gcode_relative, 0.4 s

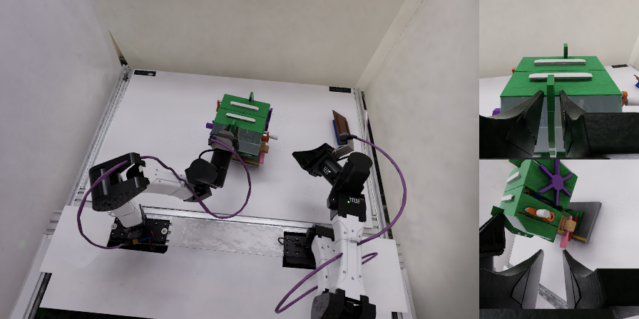R 245 -214 226, 81 54 -23, 21 -64 -74, 27. L 301 8 255, 95 -17 27, -17 -99 0, 24. Camera -161 -50 922, 47 3 -88, 10 -99 2

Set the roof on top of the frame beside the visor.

T1 G91 G1 X23.9 Y-27.7 Z-20.9 A-15.9 B-2.0 C-1.4 S26.2
T2 G91 G1 X-26.9 Y5.9 Z8.2 A0.7 B-0.5 C-0.5 S24.4
